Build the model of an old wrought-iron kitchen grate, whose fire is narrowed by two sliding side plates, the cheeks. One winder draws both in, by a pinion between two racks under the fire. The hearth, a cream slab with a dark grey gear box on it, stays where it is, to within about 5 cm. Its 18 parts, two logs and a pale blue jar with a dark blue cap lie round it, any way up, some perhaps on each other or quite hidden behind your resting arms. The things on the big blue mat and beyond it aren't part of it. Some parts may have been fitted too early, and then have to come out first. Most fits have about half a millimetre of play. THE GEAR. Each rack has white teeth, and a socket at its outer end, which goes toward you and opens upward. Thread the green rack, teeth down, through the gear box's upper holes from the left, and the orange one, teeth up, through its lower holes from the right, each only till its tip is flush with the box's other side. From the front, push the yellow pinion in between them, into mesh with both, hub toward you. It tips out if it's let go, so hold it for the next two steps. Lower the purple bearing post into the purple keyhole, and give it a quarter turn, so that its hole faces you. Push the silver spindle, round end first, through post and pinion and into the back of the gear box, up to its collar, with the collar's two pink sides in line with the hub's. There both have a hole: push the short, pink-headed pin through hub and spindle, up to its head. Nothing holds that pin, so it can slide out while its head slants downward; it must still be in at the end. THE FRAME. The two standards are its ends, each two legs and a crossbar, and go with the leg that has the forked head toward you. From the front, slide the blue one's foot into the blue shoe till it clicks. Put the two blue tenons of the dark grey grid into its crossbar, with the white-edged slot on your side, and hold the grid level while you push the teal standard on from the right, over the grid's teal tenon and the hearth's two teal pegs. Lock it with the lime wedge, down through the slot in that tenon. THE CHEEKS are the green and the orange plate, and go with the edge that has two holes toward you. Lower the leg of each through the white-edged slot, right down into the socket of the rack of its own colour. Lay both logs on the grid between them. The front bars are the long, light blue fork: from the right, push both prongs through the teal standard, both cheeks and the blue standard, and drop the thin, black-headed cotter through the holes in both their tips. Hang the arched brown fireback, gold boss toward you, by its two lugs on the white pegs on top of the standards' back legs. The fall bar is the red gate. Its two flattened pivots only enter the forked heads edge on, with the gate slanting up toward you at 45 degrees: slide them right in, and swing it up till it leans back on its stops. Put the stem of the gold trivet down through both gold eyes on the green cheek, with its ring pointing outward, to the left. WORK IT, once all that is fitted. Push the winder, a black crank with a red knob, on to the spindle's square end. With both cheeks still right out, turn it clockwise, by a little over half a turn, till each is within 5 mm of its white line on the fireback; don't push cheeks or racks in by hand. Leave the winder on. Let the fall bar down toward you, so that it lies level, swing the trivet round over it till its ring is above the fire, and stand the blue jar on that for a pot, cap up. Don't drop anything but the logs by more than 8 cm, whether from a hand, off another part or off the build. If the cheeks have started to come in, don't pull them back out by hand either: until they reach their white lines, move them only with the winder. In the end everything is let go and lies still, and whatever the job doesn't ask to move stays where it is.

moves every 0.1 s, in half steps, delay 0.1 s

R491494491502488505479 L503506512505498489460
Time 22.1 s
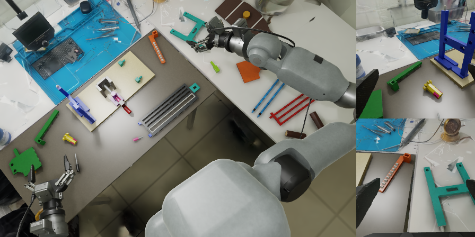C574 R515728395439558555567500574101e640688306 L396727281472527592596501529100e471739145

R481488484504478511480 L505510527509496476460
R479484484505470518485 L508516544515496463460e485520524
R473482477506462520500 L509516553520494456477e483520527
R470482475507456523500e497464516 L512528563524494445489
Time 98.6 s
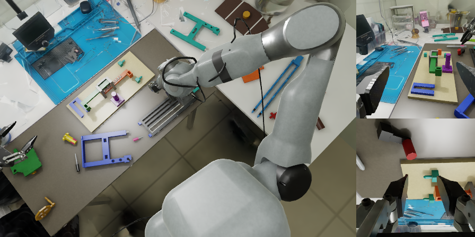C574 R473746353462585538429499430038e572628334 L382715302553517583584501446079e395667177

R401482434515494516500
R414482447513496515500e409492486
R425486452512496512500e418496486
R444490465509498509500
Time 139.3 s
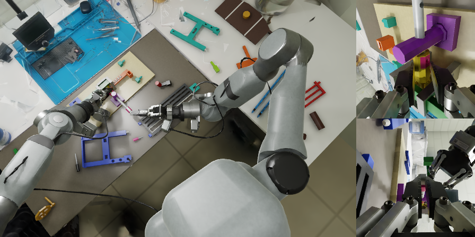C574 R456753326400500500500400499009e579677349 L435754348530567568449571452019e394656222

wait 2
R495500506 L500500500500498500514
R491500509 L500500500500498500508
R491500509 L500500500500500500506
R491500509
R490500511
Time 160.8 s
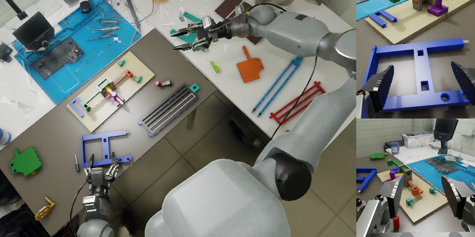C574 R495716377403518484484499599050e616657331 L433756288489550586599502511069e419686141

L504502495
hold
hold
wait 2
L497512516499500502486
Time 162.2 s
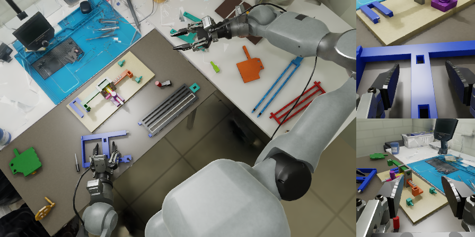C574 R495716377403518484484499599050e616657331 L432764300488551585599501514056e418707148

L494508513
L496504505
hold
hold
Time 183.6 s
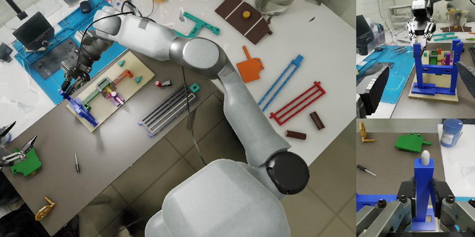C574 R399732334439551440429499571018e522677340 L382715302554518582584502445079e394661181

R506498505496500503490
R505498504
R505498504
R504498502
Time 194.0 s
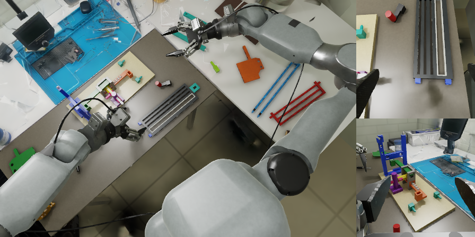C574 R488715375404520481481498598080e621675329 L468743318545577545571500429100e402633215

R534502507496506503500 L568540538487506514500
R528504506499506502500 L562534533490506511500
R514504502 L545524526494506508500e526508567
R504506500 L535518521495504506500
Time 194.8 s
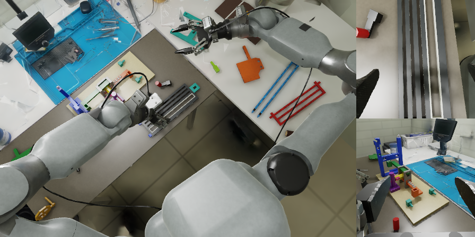C574 R495715377403517486485499599080e625676325 L486754328537587532566499425100e413632246

hold
hold
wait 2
L506516505502502501500
L515530509
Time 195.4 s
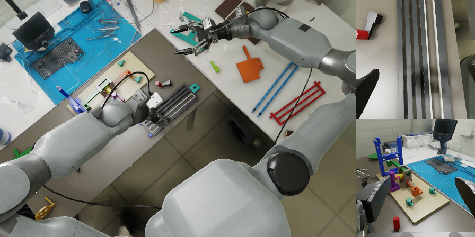C574 R495715377403517486485499599080e625676325 L487755329537587532566500425100e414633247

L523540508502504501500
L521542512
L516538512e494542528
L515534511e490544522
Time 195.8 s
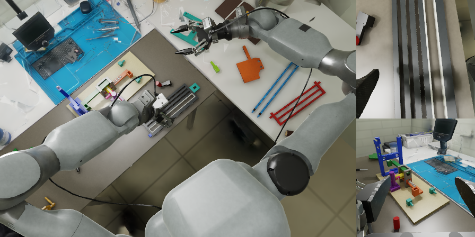C574 R495715377403517486485499599080e625676325 L490762331537587532564501424100e415638254

L515526509
L512522508
L508516506
L506510507e489526504
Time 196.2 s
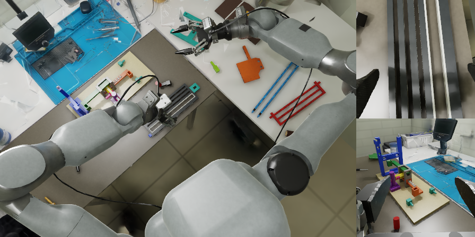C574 R495715377403517486485499599080e625676325 L492767333537587532565501424100e414644257

L503504504e489520499
hold
hold
hold
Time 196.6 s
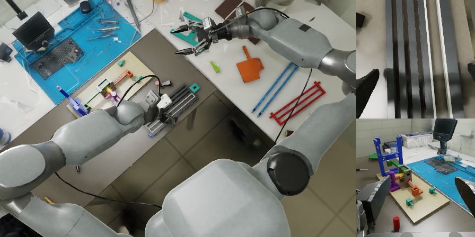C574 R495715377403517486485499599080e625676325 L493769333537587532564501424100e413647258

L499498502500500500460
L499500502500500500460
L500500500500500500460
L500500500500500500460
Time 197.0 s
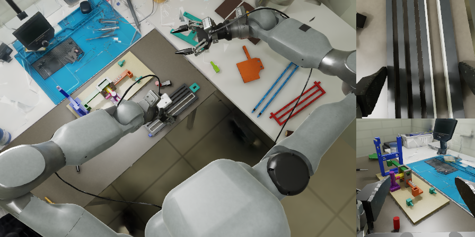C574 R495715377403517486485499599080e625676325 L493768333537587532565501424084e413647258

L500500500500500500460
L501500498500500500460
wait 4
L500478500
L500458500
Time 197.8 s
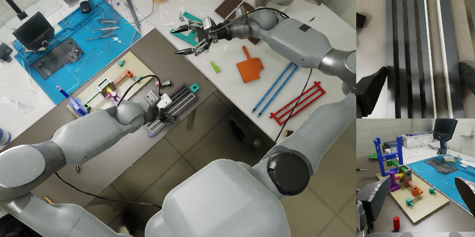C574 R495715377403517486485499599080e625676325 L493768333537587532565501424084e413646257

L479436512500498504490
L457430517499496511490
L430428531499494517490
L414434537496492518490
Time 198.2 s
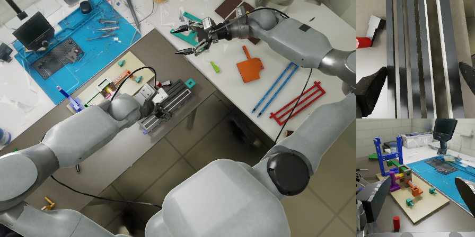C574 R495715377403517486485499599080e625676325 L487757334531590531566503425084e414638252

L400440544495490511490e530438479
L393448541493486506490e529446480
L384458541498484504490
L389466539501486498490
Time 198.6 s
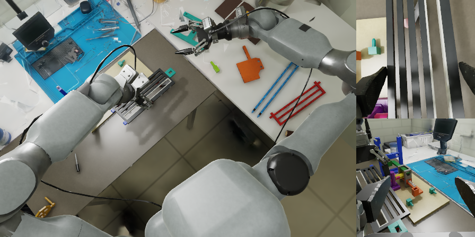C574 R495715377403517486485499599080e625676325 L468745341524593529571504429084e418628248

L395480537501494494490e493498490
L401486542503498493490e496506500
L408498541507502494490
L425506538511504492490
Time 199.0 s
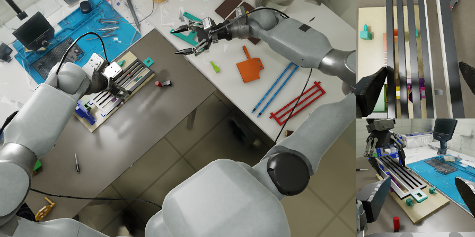C574 R495715377403517486485499599080e625676325 L449741348527591531572501431084e416628246

L441512528508504493490
L454510523505504494490
L467504518504502495490
L471504515503500495490
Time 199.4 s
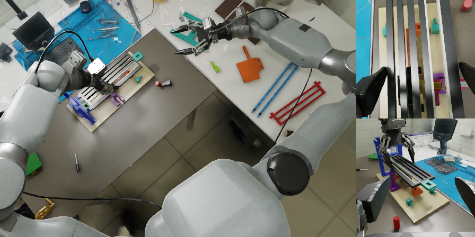C574 R495715377403517486485499599080e625676325 L439742354533588534570502428084e412634247

L483502508
L489504504
hold
hold
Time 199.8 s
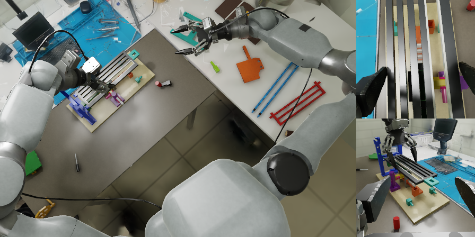C574 R495715377403517486485499599080e625676325 L436743355535587535570501428084e411636247

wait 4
L499506497
L498510495499500502490
L498512495
L499508493
L499504493
L494502493
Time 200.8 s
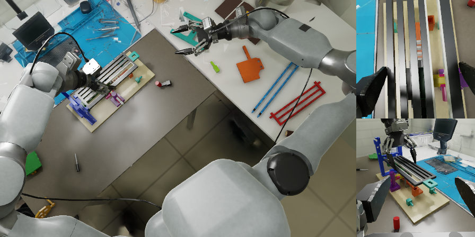C574 R495715377403517486485499599080e625676325 L435745354535587535570501428084e411637247

L492500494
L492498494
L496498494
L498498495
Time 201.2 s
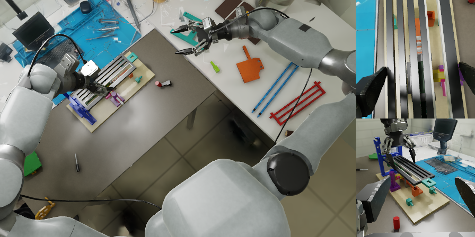C574 R495715377403517486485499599080e625676325 L434745353535587535570501428084e411637246

L498500495
L494500493
L493500492
L493500492
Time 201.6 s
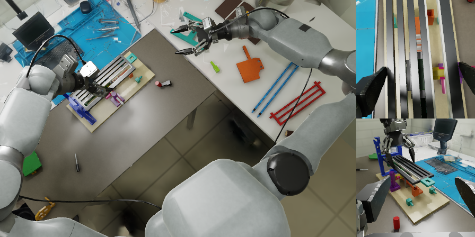C574 R495715377403517486485499599080e625676325 L433745352535587535570501428084e410636245

L495502491
L496502494
L498500495
hold
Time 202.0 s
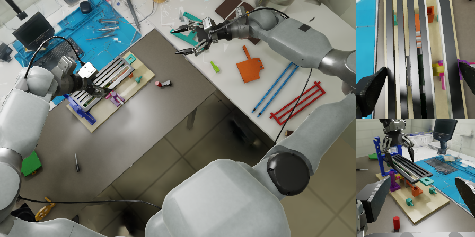C574 R495715377403517486485499599080e625676325 L432745352535587535570501428084e410636245

hold
hold
hold
R508512521496506489491
R515526540493512481491
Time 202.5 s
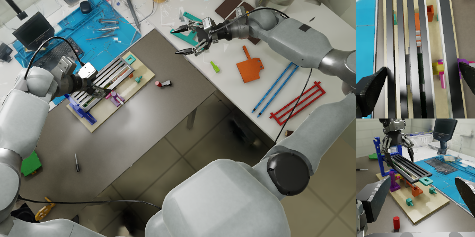C574 R495716377403519486486500599079e626676325 L432745351535587535570501428084e410636244

R526534567495522473493
R533546581495526464500
R540550598493530459500
R542558610492536455500
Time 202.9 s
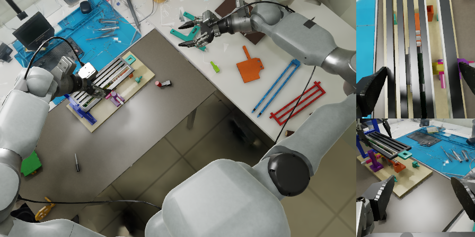C574 R501726391409541499503507600071e626675325 L432745351535587535570501428084e410636244

R542558612493536453500
R542556608492534455500
R540550603493532457500
R539550596493530459500
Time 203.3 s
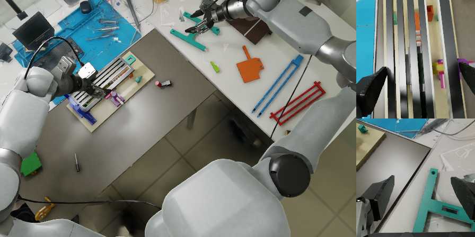C574 R511740412431570517531508595071e619671330 L432745351535587535570501428084e410636244

R532542583494526466500
R528538573496524471500e431462539
R524530557498518477500e437460530
R525522547499514479500
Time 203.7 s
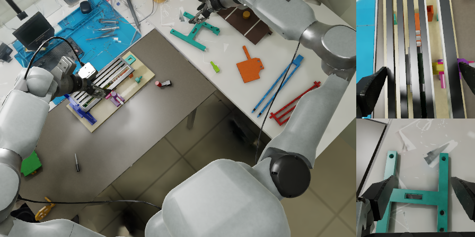C574 R516749427453585524548503587071e607667338 L432745351535587535570501428084e410636244

R520514538498512486500
R514512526498508490500
R508508515498504495500e474480508
R506502507e486482502
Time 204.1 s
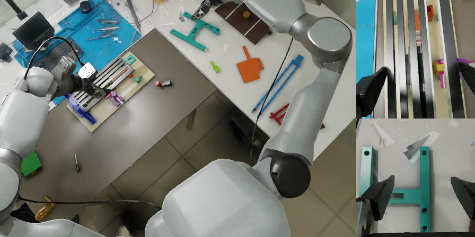C574 R520752433463589525554499584071e599663342 L432745351535587535570501428084e410636244

R504496506
R499496502
R497496501
R497496501
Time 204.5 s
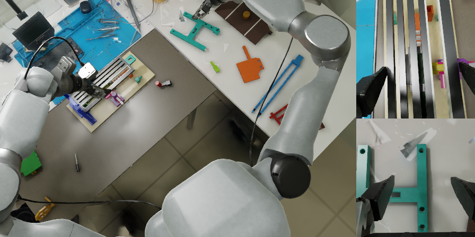C574 R520752434464590525555499584071e598662342 L432745351535587535570501428084e410636244

R497496501
hold
hold
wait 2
R493518506500500500478
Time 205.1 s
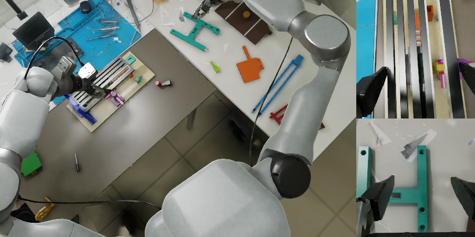C574 R520752434463590525555499584071e597662342 L432745351535587535570501428084e410636244

R485534508500500500477
R484548510500500500484
R486544516e456500515
R489540515e454494514
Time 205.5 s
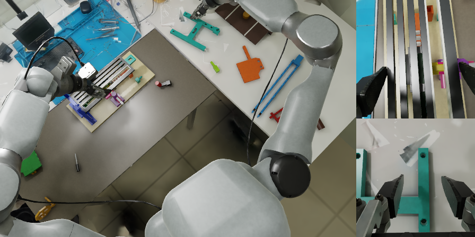C574 R516758436462589525554500584049e593664344 L432745351535587535570501428084e410636244

R498536514
R497530512
R495530506
R496522505
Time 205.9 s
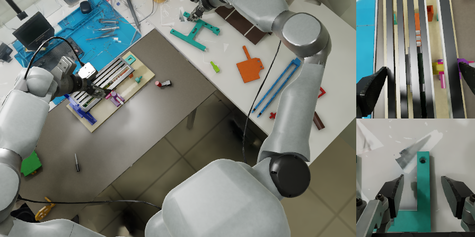C574 R514765438463589525555499584049e586664346 L432745351535587535570501428084e410636244

R497514505e476494504
R498506504e480488504
R505502503
R504500502
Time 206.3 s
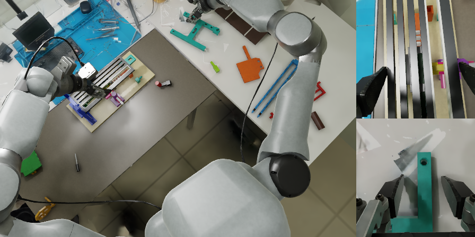C574 R514767438463589525555499584049e583663347 L432745351535587535570501428084e410636244

hold
hold
R501500503500500500460
R501500503500500500460
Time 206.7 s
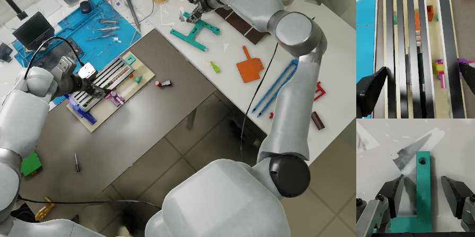C574 R514767439463589525555499584043e583663347 L432745351535587535570501428084e410636244

R500502500500500500464
R499504497498500499482
R499502497498500499485
R499502497500500500485
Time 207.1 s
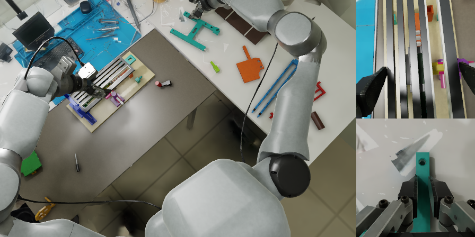C574 R514767439463589525555499584016e583663347 L432745351535587535570501428084e410636244

R501502498500500500485
hold
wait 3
R502478496
R503456495
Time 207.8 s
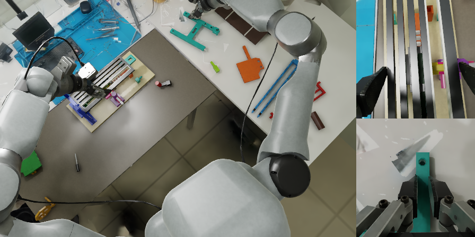C574 R514766438463590525555499584016e583662347 L432745351535587535570501428084e410636244

R506422492505488485490
R509402485511476467490
R502386477514466456490e439380474
R505388469516462448490e416370463
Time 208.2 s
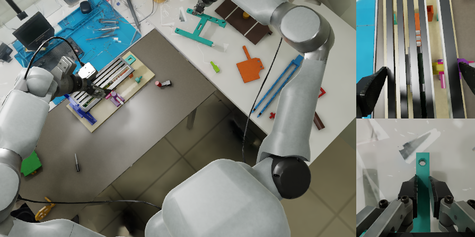C574 R517753435477594524544488589016e581651344 L432745351535587535570501428084e410636244

R515398472522458444490
R513410468524456449490
R498434462528450460490
R485450462532444469490e474408433
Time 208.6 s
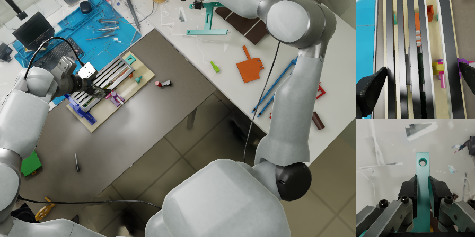C574 R519734429504593537505463593016e568629335 L432745351535587535570501428084e410636244

R479472455532442475490e483418432
R480480453532440478490
R478492452532440484490
R470498451530438488490
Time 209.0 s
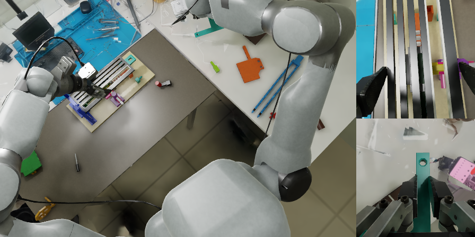C574 R514727422499580560460444573016e567615324 L432745351535587535570501428084e410636244

R467504452529438489490e521474470
R468508454530438492490e516484479
R468512454529438494490
R470516455529438496490
